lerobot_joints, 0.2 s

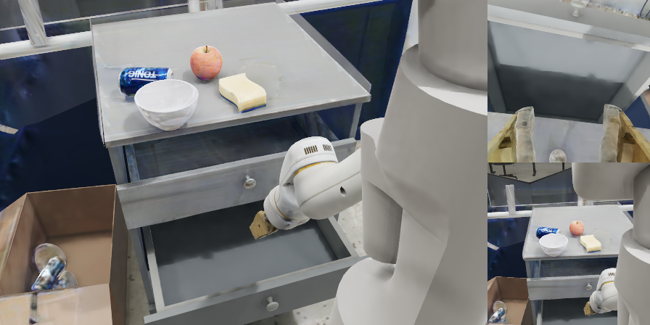R joints -11 1 63 132 -42 34 -104, 403 -38 -180, 44 5 -90, -14 99 -1, 71. Camera -152 233 514, 72 -27 -64, -35 -94 0
{"j1.pos": -11.1, "j2.pos": 1.5, "j3.pos": 62.8, "j4.pos": 131.7, "j5.pos": -42.3, "j6.pos": 33.6, "j7.pos": -103.8, "grip.pos": 40}

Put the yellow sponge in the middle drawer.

{"j1.pos": -10.1, "j2.pos": -1.4, "j3.pos": 55.9, "j4.pos": 120.7, "j5.pos": -24.9, "j6.pos": 40.8, "j7.pos": -127.0, "grip.pos": 45}
